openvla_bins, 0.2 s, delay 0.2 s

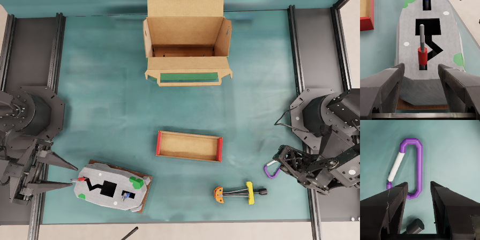R 321 145 618, -1 18 98, 79 61 -10, 22. L -289 145 537, 89 31 35, -26 95 -17, 34. Camera 681, 2 -19 -98

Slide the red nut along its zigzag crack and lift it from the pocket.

128 130 138 128 128 128 81 134 130 131 128 128 128 129
